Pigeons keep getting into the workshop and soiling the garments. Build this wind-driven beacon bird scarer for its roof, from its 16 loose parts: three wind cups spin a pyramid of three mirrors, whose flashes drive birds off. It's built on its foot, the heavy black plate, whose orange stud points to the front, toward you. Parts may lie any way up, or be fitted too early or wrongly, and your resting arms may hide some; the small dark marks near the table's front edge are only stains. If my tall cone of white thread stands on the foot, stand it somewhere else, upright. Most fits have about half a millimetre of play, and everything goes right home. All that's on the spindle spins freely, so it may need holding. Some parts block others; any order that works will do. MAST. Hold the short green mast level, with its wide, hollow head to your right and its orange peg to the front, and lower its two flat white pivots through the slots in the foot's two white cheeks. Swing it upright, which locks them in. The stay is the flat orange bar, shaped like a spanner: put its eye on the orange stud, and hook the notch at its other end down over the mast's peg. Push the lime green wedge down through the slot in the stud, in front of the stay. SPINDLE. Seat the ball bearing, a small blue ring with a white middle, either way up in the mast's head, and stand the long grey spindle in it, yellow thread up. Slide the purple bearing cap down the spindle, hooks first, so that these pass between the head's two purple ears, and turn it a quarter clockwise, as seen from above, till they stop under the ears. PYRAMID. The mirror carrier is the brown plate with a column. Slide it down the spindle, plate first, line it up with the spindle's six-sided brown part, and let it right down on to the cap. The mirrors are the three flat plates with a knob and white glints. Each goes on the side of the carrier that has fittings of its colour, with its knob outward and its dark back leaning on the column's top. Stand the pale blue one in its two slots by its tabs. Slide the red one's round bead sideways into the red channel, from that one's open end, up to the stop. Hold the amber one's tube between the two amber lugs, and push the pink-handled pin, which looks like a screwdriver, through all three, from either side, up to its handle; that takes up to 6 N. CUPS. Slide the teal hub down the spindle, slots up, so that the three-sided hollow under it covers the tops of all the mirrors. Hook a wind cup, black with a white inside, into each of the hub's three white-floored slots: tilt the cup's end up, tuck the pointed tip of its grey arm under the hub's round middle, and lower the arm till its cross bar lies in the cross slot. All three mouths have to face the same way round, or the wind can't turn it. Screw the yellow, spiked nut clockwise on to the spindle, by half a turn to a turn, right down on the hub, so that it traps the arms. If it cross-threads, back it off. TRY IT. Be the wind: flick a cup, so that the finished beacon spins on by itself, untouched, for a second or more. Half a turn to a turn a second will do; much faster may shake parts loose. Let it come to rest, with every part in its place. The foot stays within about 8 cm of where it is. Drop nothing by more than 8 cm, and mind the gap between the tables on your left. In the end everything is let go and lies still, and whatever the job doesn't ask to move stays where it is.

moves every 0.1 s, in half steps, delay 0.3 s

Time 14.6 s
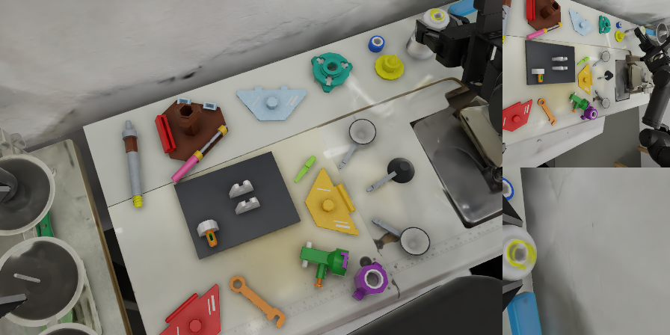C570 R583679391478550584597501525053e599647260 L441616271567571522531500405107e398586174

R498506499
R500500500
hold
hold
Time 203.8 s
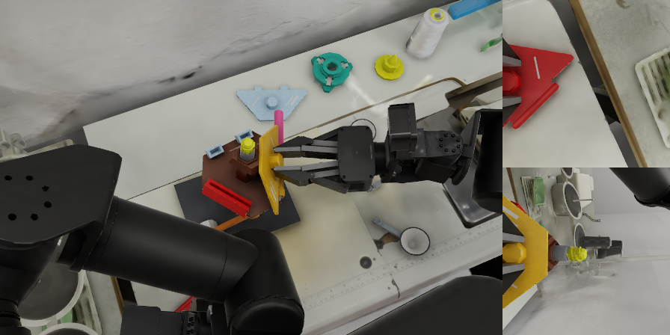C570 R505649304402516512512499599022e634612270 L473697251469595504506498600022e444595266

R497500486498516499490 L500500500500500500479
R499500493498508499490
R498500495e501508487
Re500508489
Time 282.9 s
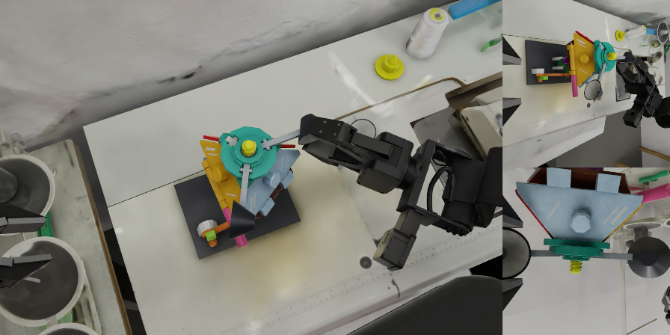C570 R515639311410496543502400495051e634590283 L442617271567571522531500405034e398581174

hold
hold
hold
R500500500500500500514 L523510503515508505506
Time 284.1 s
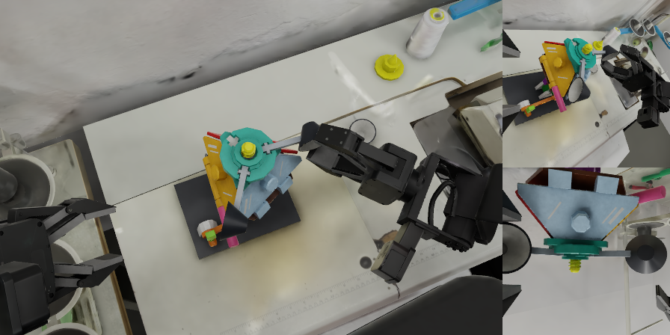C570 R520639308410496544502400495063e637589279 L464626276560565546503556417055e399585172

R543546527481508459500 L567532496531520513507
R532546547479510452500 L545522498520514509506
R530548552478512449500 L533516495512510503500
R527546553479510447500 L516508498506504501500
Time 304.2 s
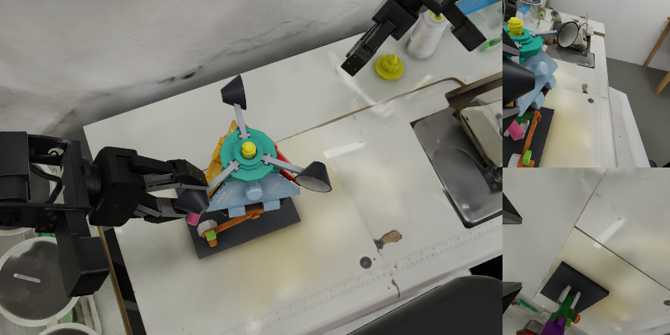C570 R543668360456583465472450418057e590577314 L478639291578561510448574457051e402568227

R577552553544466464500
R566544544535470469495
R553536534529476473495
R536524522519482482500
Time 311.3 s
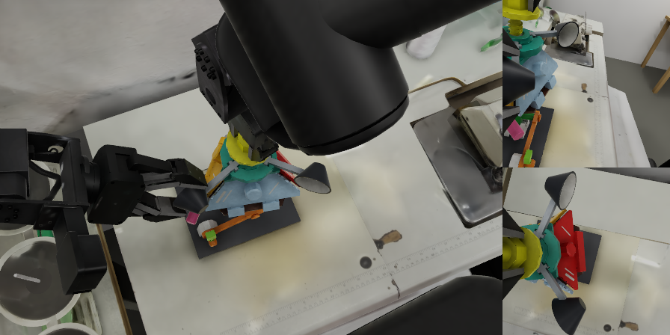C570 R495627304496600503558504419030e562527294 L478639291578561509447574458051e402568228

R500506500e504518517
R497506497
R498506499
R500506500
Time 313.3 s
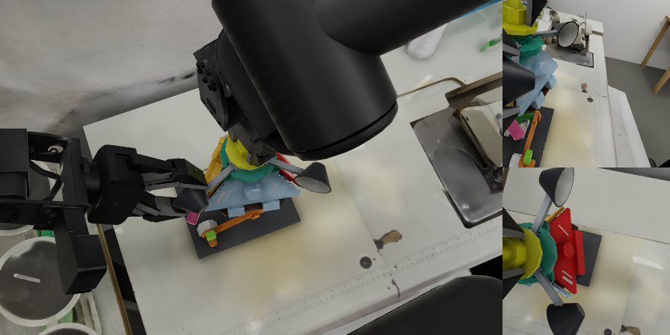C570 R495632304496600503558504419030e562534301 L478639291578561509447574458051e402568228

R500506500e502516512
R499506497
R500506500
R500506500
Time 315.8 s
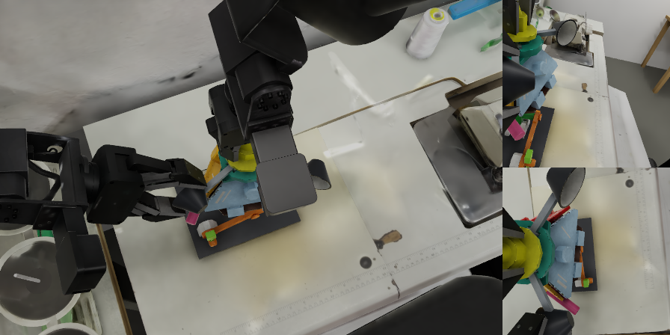C570 R495634304496600502400496499030e564527296 L478639291578561509447574458051e402568227

R500500496497592503490
R499502497497592501490
R496502498497590501490e476522516
R496502498497590501490e479530524
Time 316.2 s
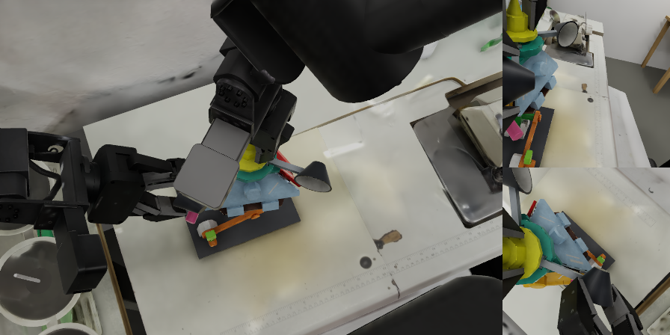C570 R495634304496600502424495565030e563527295 L478639291578561509447574458051e402568228

R495504496497592503490
R496502498497592503490
R499502502495596502490
R498502504497558501490e497502501
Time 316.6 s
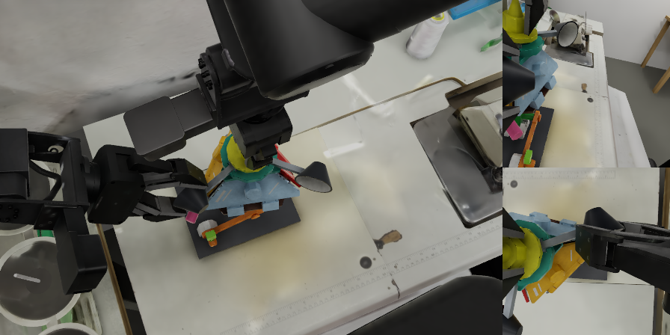C570 R495635304496600503475496597030e559529296 L478639291578561509447574458051e402568228

R500502504500518500490e503508508
hold
hold
R500500500
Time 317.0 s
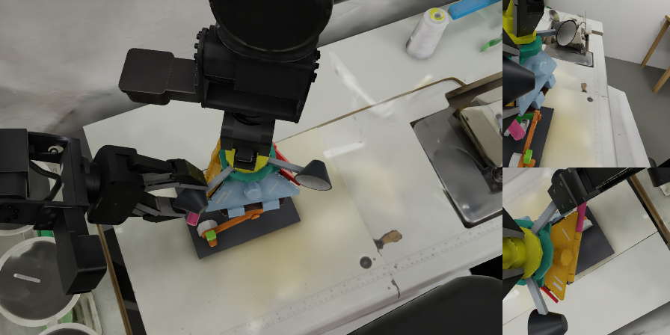C570 R495635304496600503516497599030e557530296 L478639291578561509447574458051e402568228

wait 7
R500500500500500500514
R500500500500500500513
R500500500500500500511
hold
hold
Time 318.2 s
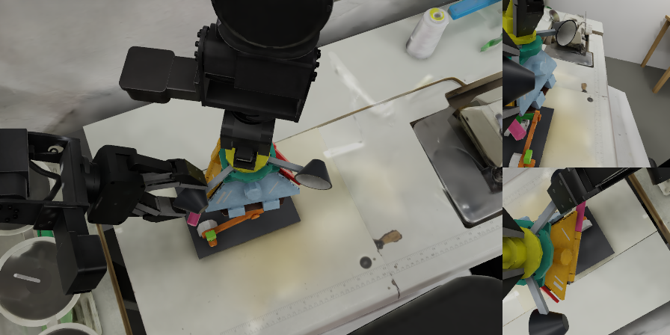C570 R495635304496600503516498599039e557530297 L478639291578561509447574458051e402568228

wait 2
R500498500501480498500
R501496498499460497500
R497498492499450497500
R498500490499444497500e518538534
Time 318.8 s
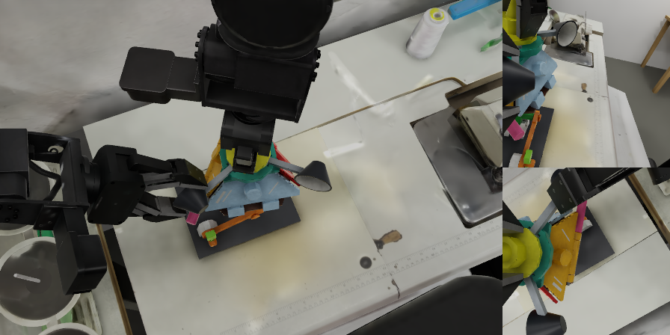C570 R495635305497600504506497600041e558532298 L478639291578561509447574458051e402568228

R498502488499444497500e522538534
R499504487498446499500
R500502489498442499500
R502502490498438499500
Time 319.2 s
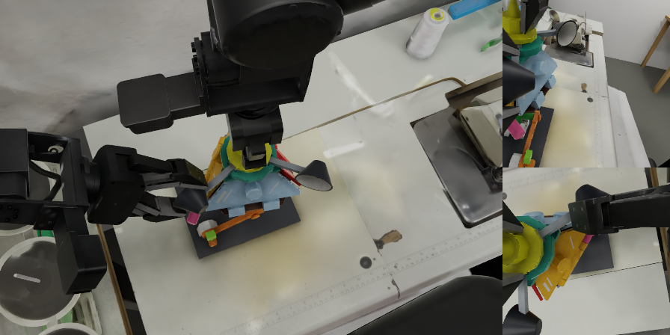C570 R495634305497600504471496596041e560535301 L478639291578561509447574458051e402568228

R504502491501436498500
R507502494502432496500
R508502497502432496500
R509504500502432496500
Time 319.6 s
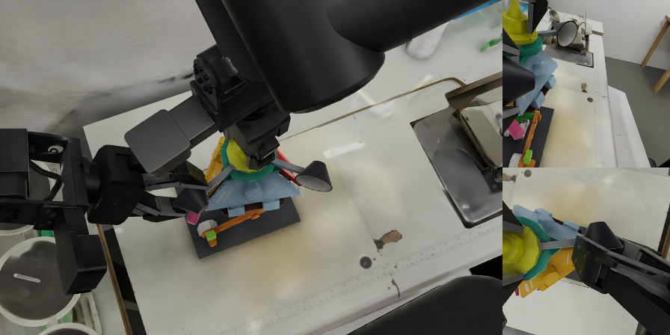C570 R494634304496600502432496573041e565537304 L478639291578561509447574458051e402568228

R508502501501432498500
R506502501501432498500
R505502504503434499500
R503502503502434496500
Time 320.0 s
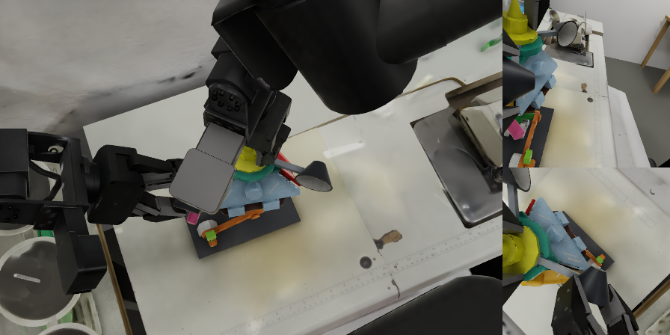C570 R494634303497600502404496528041e570537304 L478639291578561509447574458051e402568228

R504502502502434496500
R501502503501434498500
R502502501501444498500
R499502502501452498500
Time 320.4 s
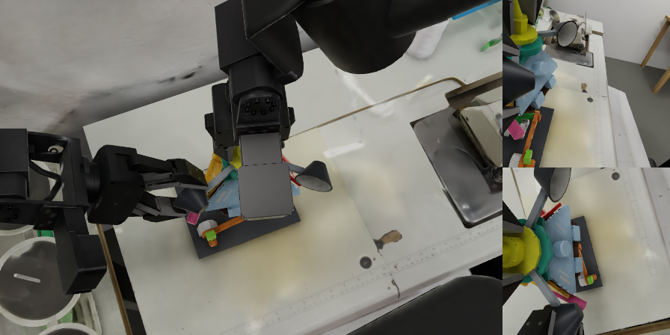C570 R495634304497600503404498471041e571539305 L478639291578561509447574458051e402568228

R496500498500466500500
R496500500500480500500
R496500498500490500460
R496500498499498502460
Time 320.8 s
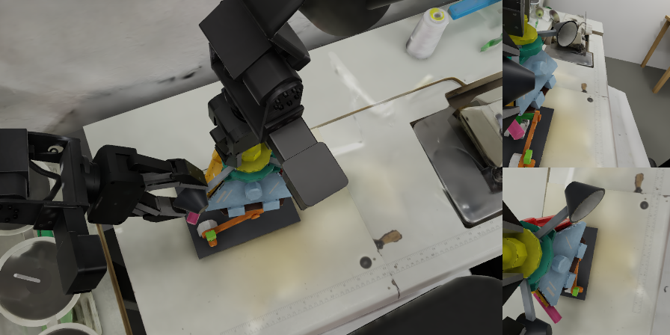C570 R495634304497600503417499444041e570541306 L478639291578561509447574458051e402568228

R499500497499500502469
R499500497498500499469
R499502497498500499469
hold
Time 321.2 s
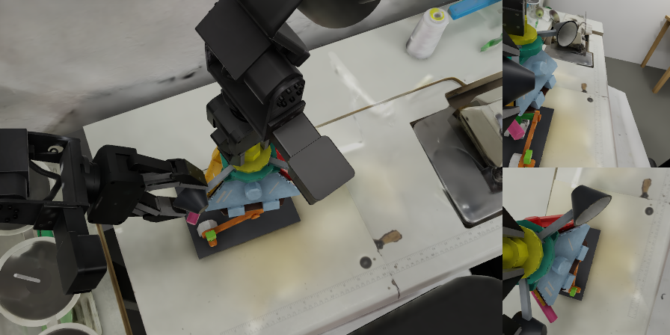C570 R495634304497600503419499441032e569541307 L478639291578561509447574458051e402568228

hold
hold
hold
R500500500500530500490
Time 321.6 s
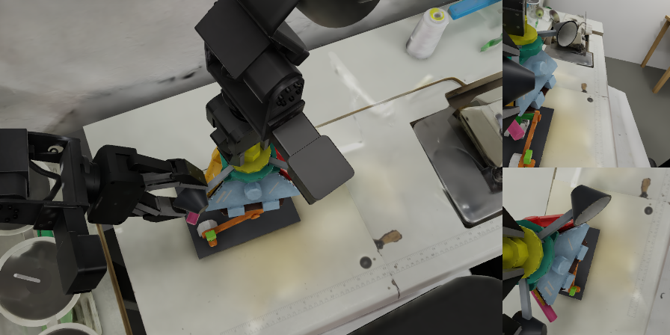C570 R495634304497600502419499441032e570541306 L478639291578561509447574458051e402568228

R500500500499560502490
R503500497499568502490
R503500497497568501490
R503500497497566501490
R503498499499566502490
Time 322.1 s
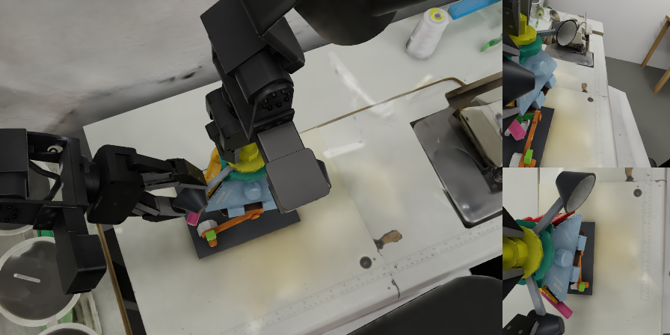C570 R494634304497600502404498473032e571539305 L478639291578561509447574458051e402568227

R503498499500556500490
R503498499500544500490
R501498498500542500490
R501498498500542500490
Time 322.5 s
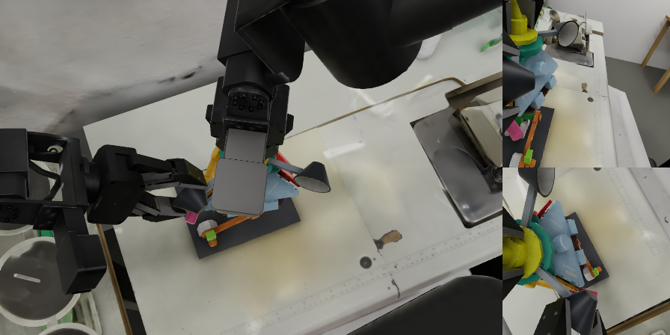C570 R495634304497600502403496525032e571536303 L478639291578561509447574458051e402568228

R499498497500542500490
R498500499499542502490
R498502499497542501490
R498502499498544499490
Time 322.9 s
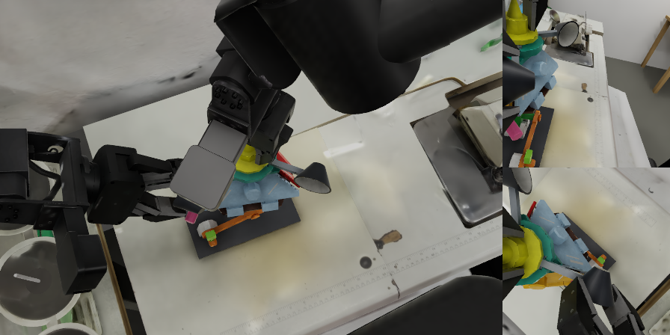C570 R495634304497600502414496551032e569536303 L478639291578561509447574458051e402568228

R498502499498544499490
R499502497499542502490
R498500499499542502490
R499500497497542501490
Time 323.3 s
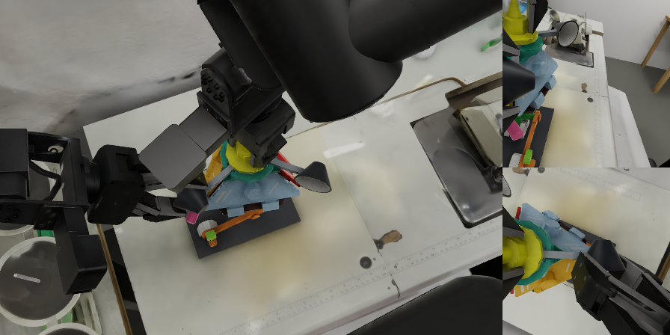C570 R495635304497600503438496579032e565537304 L478639291578561509447574458051e402568228

R496500498497544501490
R496500498497544501490
R500500500500500500490
R500500500500500500490
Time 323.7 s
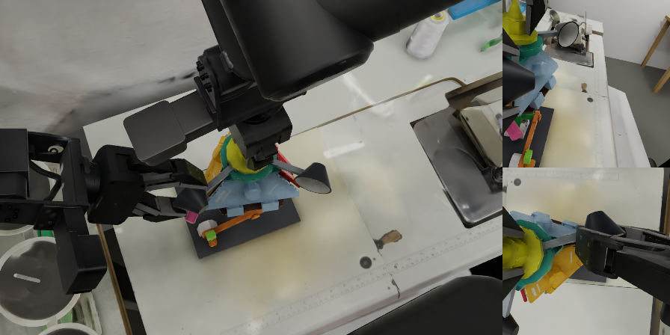C570 R495635304497600503467496594031e563539305 L478639291578561509447574458051e402568228

R501500494500510500490
R500500500498506499490
hold
hold
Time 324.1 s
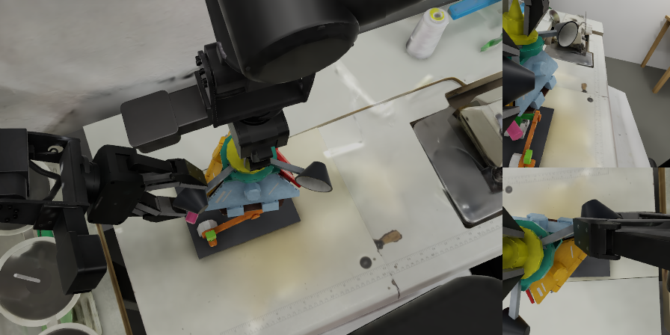C570 R495635304497600504470496595031e562540305 L478639291578561509447574458051e402568228

R501500498500500500514 L500500500500502500515
R501500498500500500513 L500500500500502500515
R500500500500500500511 L500500500500500500513
L499500502500500500505
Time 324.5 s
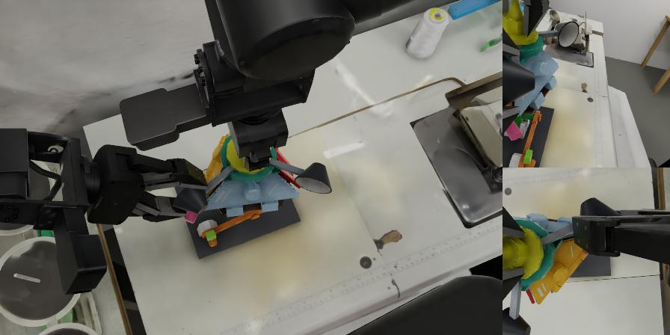C570 R495635304497600503470496595036e562540305 L478639291578561509447574458056e402568228

hold
hold
hold
hold
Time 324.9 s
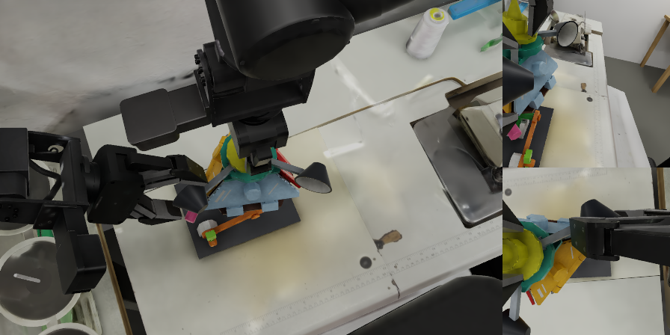C570 R495635304497600503470496595043e562540305 L478639291578561509447574458065e402568228

hold
R500482500 L486488498
R501464498 L471476496
R500446500 L453466497
R500438500 L447464497497496501500
R509432519496498509482 L448466490485480500500
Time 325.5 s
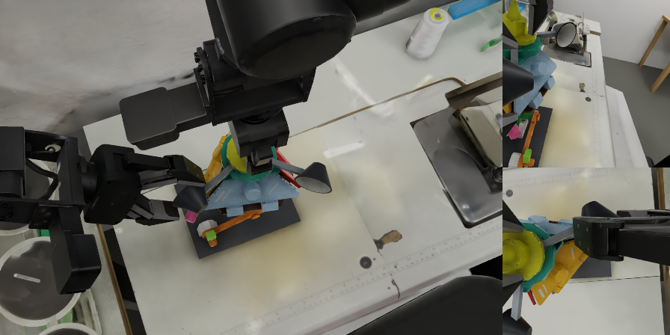C570 R496630303498600503470497595043e563538304 L474636290579561508447574458065e401567225

R519430537494496515482e578480490 L450470480472468499500
R533446549492496518462e599494497 L451476468462460497500
R538460553490494522471 L452476466460454498500
R542504553486494522485 L452476464458454497500
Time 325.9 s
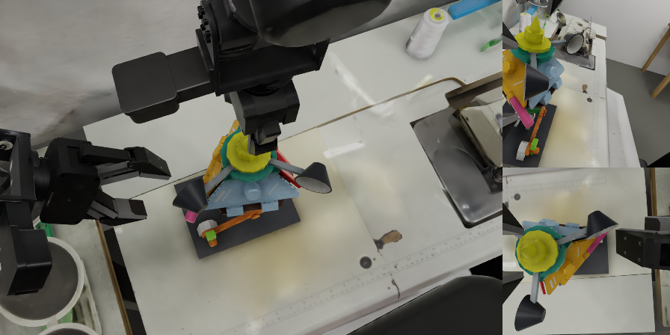C570 R498619307492600500469498595029e572536302 L466630288578561511454569444065e399564217

R540536550489494521500 L457472464459454495500
R536556537488496517500 L456472466458454497500e493522390
R529556528487496514500 L459470465460456496500e497540392
R523544518490496509500 L461466468461456494500
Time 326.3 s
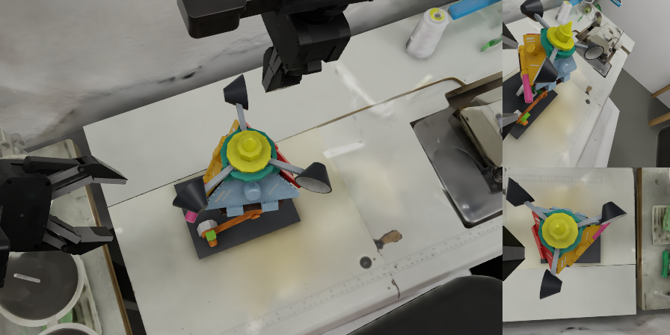C570 R505618320475596492463498593000e592542304 L454625281574565517484542411065e397563197

R516530513494498504500 L461468468460454496500
R506512507 L467470475468462497500e506560440
R504506502 L476468481476470496500e512484466
L481476488484478497500
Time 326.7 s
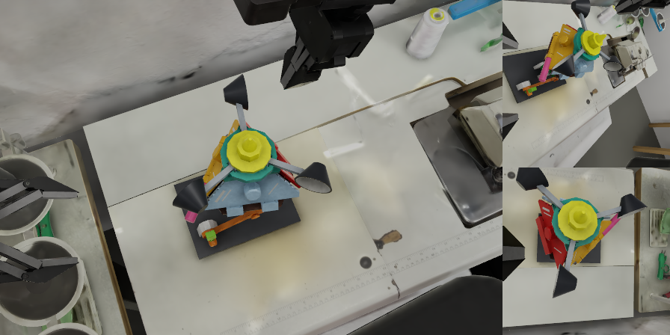C570 R509625323470594487460500592000e600549305 L445621274569569520517512402065e397567180

L483490488488486502500
L495500491493494501500
hold
hold
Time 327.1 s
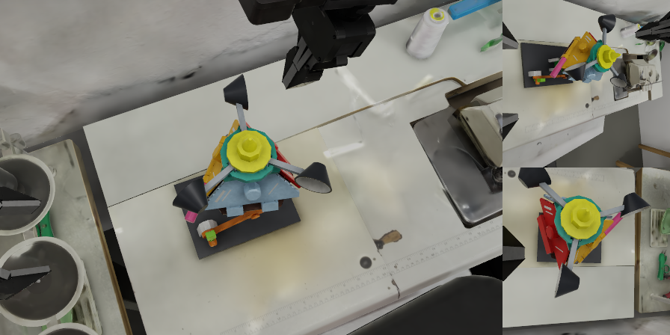C570 R509625324470594486460500592000e600549305 L442616271568570522530501405065e399567175

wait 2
R499514502
R499526502
R499540502
R497546501
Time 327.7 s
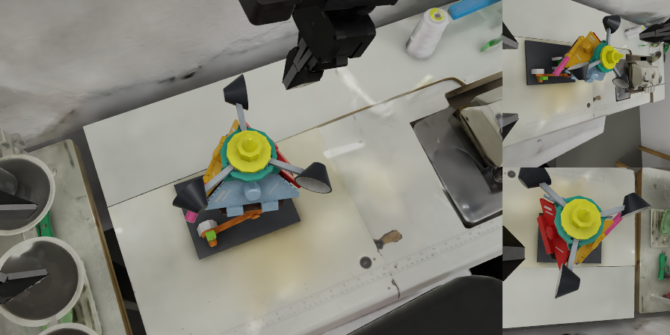C570 R509627324469594486461501592000e600550306 L441617271567571522531501405065e399565174

R500542500
R499534502
R499522502
R499516502
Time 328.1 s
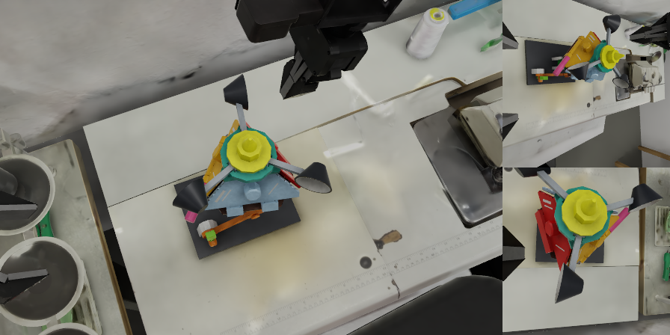C570 R509635324469594486460501592000e599553307 L441617271567571522531500405065e399565174

R477508512
R456506520
R410498516
R376496510
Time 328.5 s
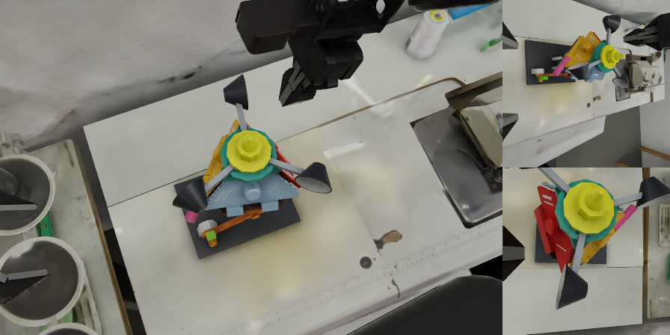C570 R508638325470594486461501592000e595554309 L441617271567571522531500405065e399565174

R351484466
R343476430
R362434427
R389400445
